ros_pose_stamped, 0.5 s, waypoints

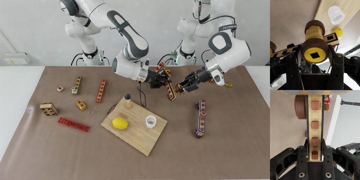R 464 155 174, -6 86 -50, -18 48 86, 32. L 536 206 219, 7 -69 -72, 92 -25 32, 52. Camera 1043 -50 897, -59 1 -81, 1 100 1
right_pose: {position: {x: 0.4645, y: 0.1547, z: 0.1736}, orientation: {x: -0.091, y: 0.861, z: 0.500, w: 0.020}}
right_gripper: {position: 0.0321}
left_pose: {position: {x: 0.5356, y: 0.2062, z: 0.2188}, orientation: {x: 0.769, y: 0.520, z: -0.178, w: 0.326}}
left_gripper: {position: 0.0518}

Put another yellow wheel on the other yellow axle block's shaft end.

right_pose: {position: {x: 0.4645, y: 0.1545, z: 0.1738}, orientation: {x: -0.091, y: 0.861, z: 0.499, w: 0.020}}
right_gripper: {position: 0.0002}
left_pose: {position: {x: 0.5361, y: 0.2060, z: 0.2120}, orientation: {x: 0.763, y: 0.530, z: -0.186, w: 0.322}}
left_gripper: {position: 0.0117}
